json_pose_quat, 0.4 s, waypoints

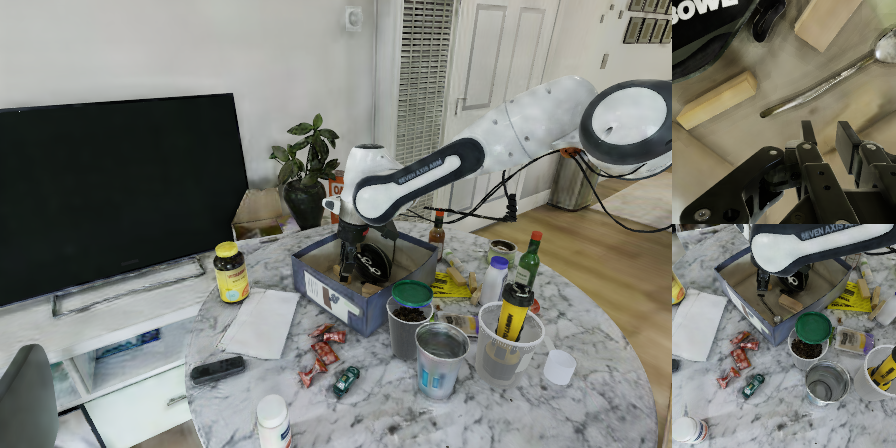R 794 76 78, 11 13 -99, -74 67 1, 23. Camera 267 607 601, 65 -62 -45, -70 -71 -2
{"arm": {"position": [0.794, 0.076, 0.078], "rotation": [0.077, -0.403, 0.911, 0.037], "gripper": 0.023}}

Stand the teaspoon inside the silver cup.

{"arm": {"position": [0.802, 0.072, 0.074], "rotation": [0.069, -0.760, 0.645, -0.033], "gripper": 0.022}}
